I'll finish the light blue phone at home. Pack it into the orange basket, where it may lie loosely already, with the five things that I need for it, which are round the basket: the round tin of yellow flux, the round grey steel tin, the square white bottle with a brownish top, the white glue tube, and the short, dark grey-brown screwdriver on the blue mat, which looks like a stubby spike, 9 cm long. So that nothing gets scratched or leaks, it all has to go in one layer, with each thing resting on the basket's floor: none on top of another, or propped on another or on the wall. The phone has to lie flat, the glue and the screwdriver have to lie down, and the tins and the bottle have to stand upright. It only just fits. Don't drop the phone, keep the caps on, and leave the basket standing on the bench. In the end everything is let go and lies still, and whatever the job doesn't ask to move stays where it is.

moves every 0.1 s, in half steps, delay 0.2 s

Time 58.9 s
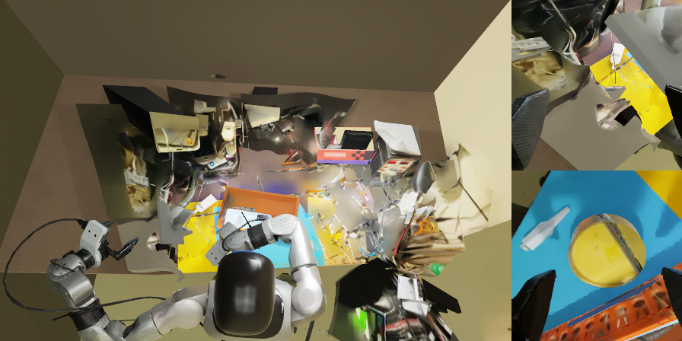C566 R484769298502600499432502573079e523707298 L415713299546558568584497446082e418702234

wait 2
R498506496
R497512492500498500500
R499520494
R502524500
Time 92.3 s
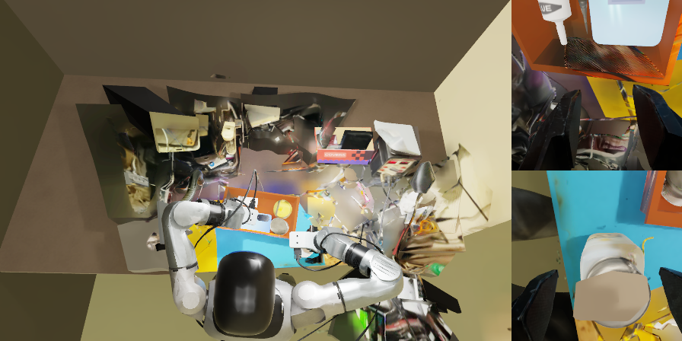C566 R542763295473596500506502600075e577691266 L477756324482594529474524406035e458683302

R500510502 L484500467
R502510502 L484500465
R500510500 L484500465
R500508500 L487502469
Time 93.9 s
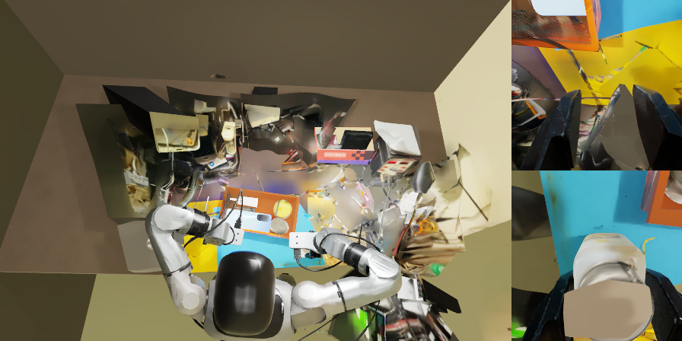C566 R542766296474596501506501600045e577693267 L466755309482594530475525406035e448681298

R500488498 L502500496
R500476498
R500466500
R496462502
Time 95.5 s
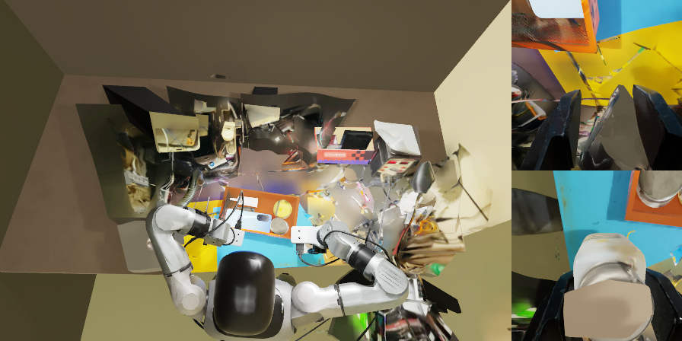C566 R542750297475597501506501600045e576685262 L467755308482594529474524407035e449680298

R481486530500506500490
R479486532500506502490
R479486530500506502490
R483486528
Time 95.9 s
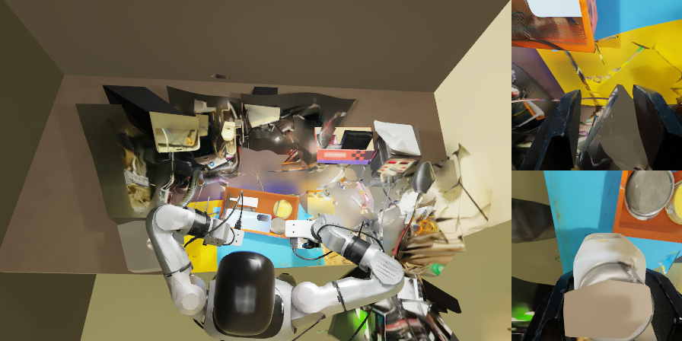C566 R538748300475597500506502600045e575686268 L466756308482594529474524406035e449680298

R481488528e493514527
R481490530502504502490e491516529
R478490537504504502490
R480488542508506499490
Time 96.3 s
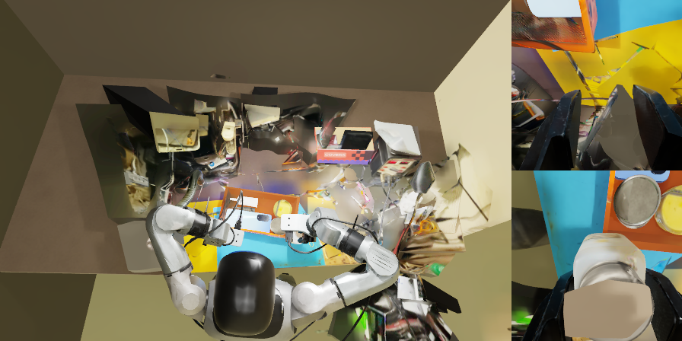C566 R535748304474597498508504600045e574688273 L466756308482594529474524406035e449680298

R480490538506504499490
R480490538504506502490
R478490539504506502490
R478490537504504502490
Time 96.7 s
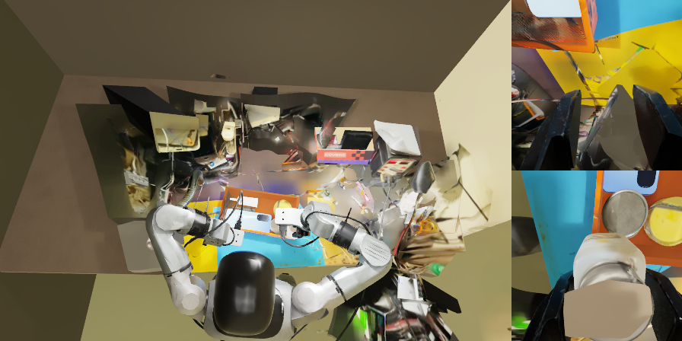C566 R531748308474597499509504599045e571690278 L466756308482594529474524406035e449680298

R480490536504504502490
R480490536504504502490
R478490539504504502490
R478488539504504500490
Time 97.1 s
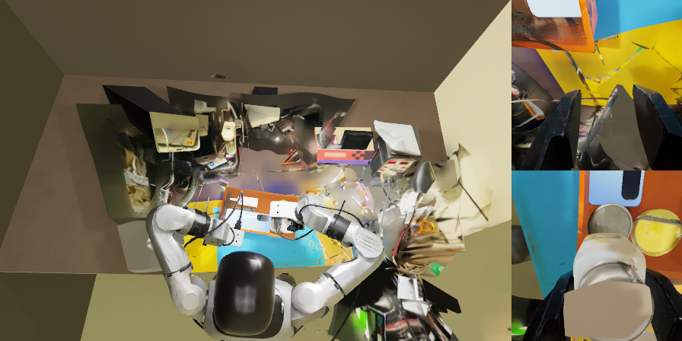C566 R527748313474597499511504599045e568691283 L466756308482594529474524406035e449680298

R482488538504506500490
R480488538504506500490
R480490538506504501490
R478488539506504501490
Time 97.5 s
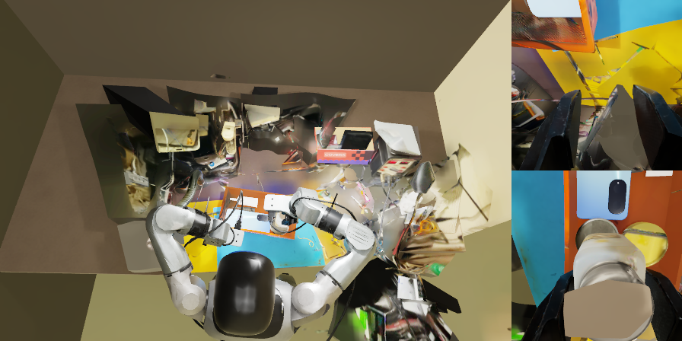C566 R524748317474597499512504599045e564692287 L466756308482594529474524406035e449680298

R480488538506504501490
R476488539
R478490539
R476490539504502502490
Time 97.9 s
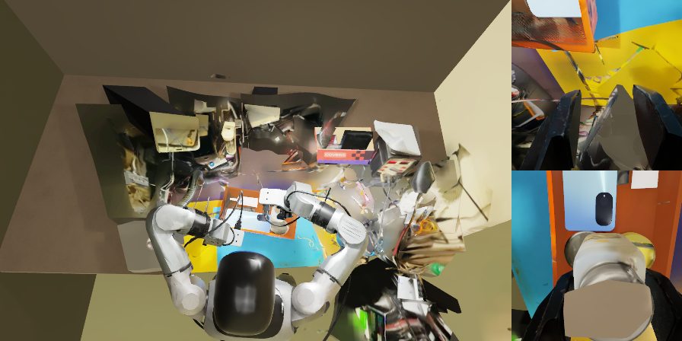C566 R520748323474597500515504599045e559693291 L466756308482594529474524406035e449680298

R480488538506504501490
R478488539506504501490
R480488538506504501490
R478488539506504501490
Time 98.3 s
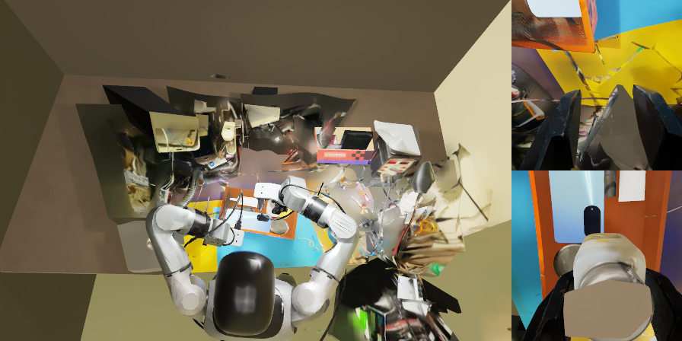C566 R517749327474597500516504599045e555694294 L466756308482594529474524406035e449680298

R483486530
R492492523
R494500517
R492506515
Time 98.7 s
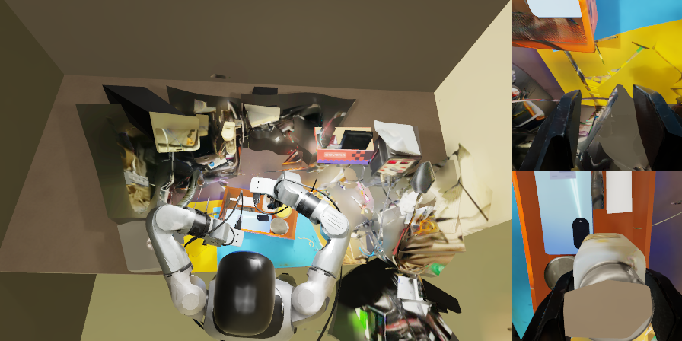C566 R514750331474597501518504598045e550695296 L466756308482594529474524406035e449680298

R491508513
R494504515
R494504515
R494502515
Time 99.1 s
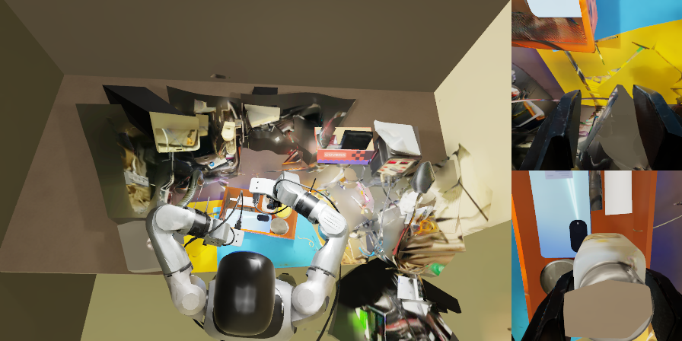C566 R513753332474597501518504598045e549697297 L466756308482594529474524406035e449680298

R493502513
R493498513
R493498513
R493498513
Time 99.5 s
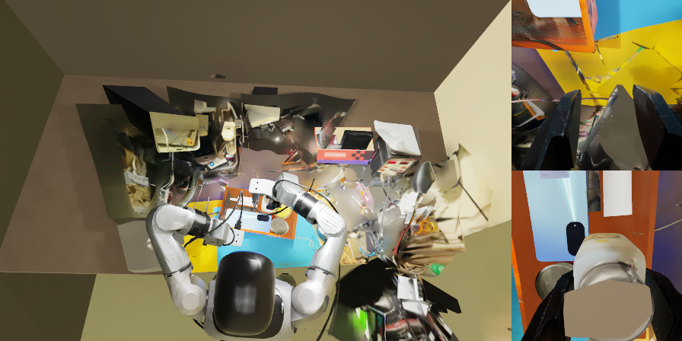C566 R513755332474597501518504598045e549699297 L466756308482594529474524406035e449680298

R493500513
R493500513
R493498513
R493498513
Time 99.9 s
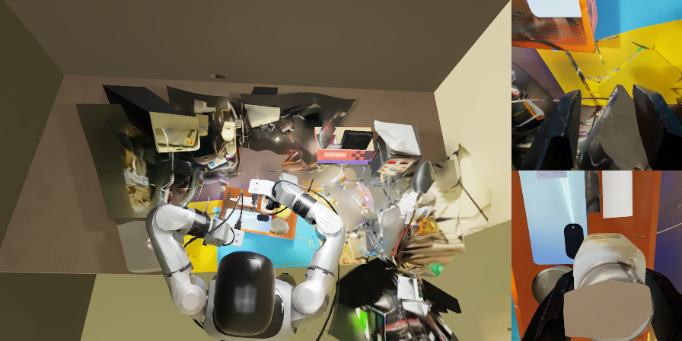C566 R513757332474597501518504598045e548700297 L466756308482594529474524406035e449680298

R493498513
R493500513
R496498515
R495494513
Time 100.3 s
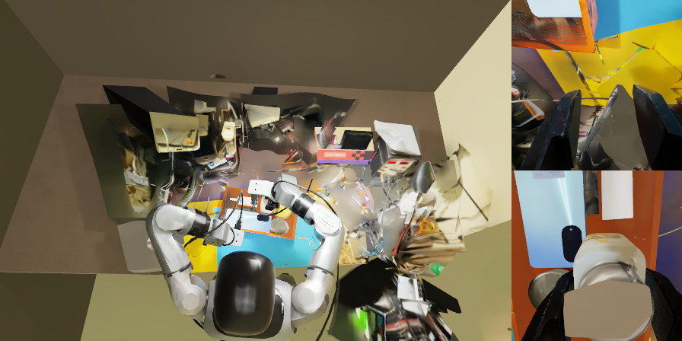C566 R512759333474597501518504598045e548701297 L466756308482594529474524406035e449680298

R495490513
R495490511
R495490511
R495488509
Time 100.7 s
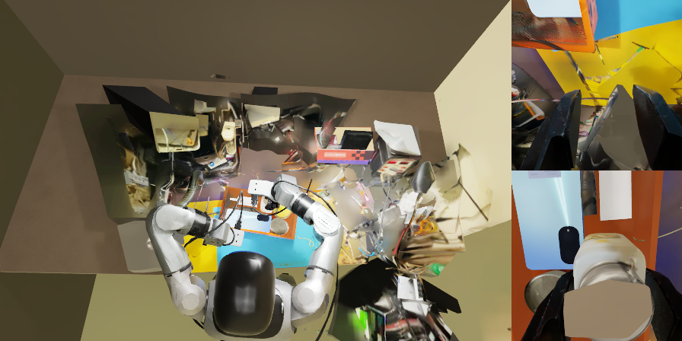C566 R512760333474597501518504598045e547702298 L466756308482594529474524406035e449680298

R495490509
R497490506
R496494504
R498496502
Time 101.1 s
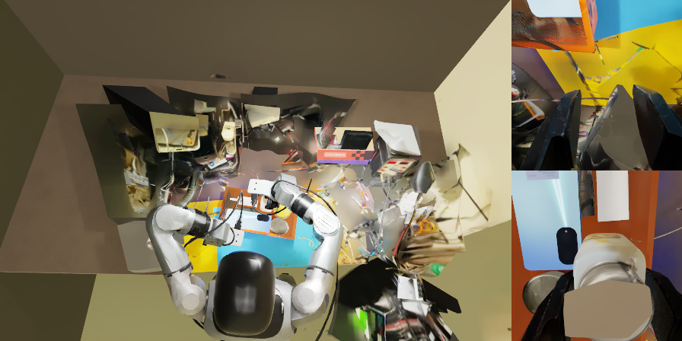C566 R512759334474597502518503598045e547701298 L466756308482594529474524406035e449680298

hold
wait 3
R498502500498496500490
R494504501498490498490
R494516501500490498490
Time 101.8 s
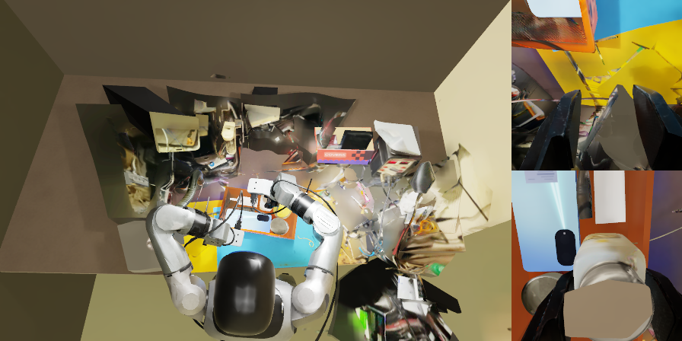C566 R512759335474596503518502598045e547701298 L466756308482594529474524406035e449680298

R498528498498494498490
R502524498
R504524498
R504524498
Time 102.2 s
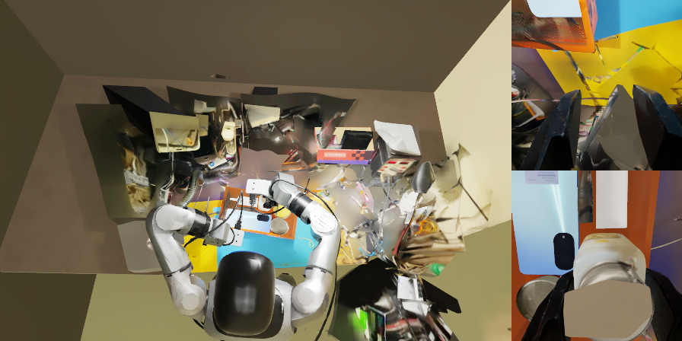C566 R510761335474596502514502599045e545702298 L466756308482594529474524406035e449680298

R502524496
R502518498
R502512498
R502510496
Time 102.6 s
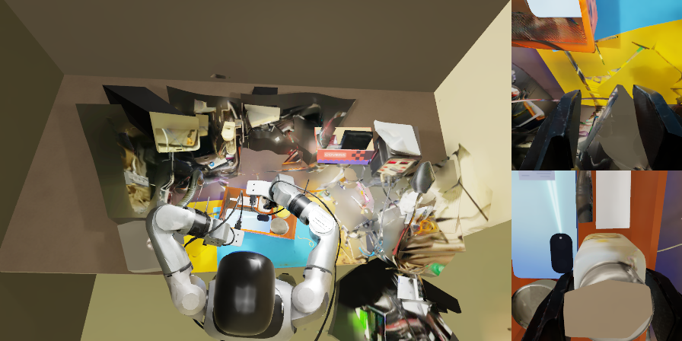C566 R511764335474596501514503599045e545704298 L466756308482594529474524406035e449680298

R502508496500498500514
R502508496500498500506
R501506494
R502506496
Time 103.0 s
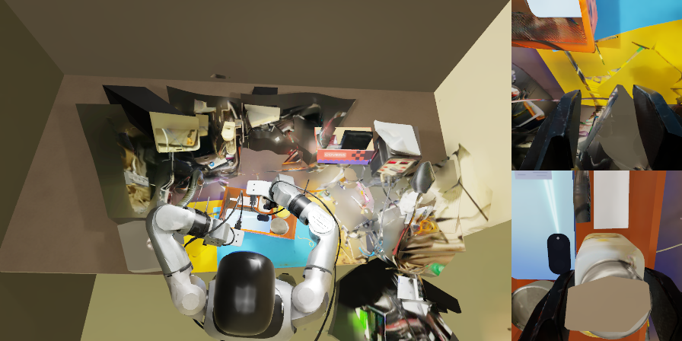C566 R511764335473596502514502599050e545704298 L466756308482594529474524406035e449680298

R502504496
R502504498
hold
R500488498
